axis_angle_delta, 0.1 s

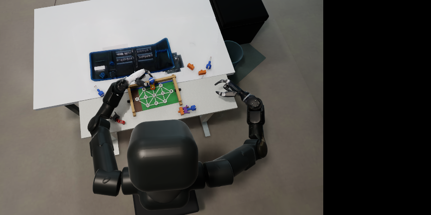R 441 -338 152, 6 98 -20, 99 -3 17, 35, tips -33 85 168, -36 142 179, -33 94 115, -52 95 113, -70 99 108. L 540 27 114, -21 -83 -52, 96 -26 2, 31, tips 3 88 164, 5 142 177, 14 99 112, 32 102 111, 50 107 111. Camera 25 -5 1151, 31 -2 -95, -8 -100 -1

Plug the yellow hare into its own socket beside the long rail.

right position: 0.0 0.0 0.0; rotation: -0.01 0.82 -0.58 0.1; gripper: 4.1; thumb: 0.0 0.1 0.0; index: 0.0 0.0 0.0
left position: -0.1 0.0 -0.6; rotation: 0.69 0.66 0.31 0.5; gripper: 0.0; thumb: 0.0 0.0 0.0; index: 0.0 0.0 0.0
